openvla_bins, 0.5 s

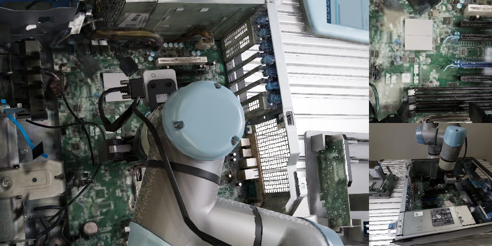R -62 45 738, -27 16 95, 95 -9 29, 87. Camera 745, 34 -16 -93

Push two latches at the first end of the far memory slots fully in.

129 126 115 128 129 128 254
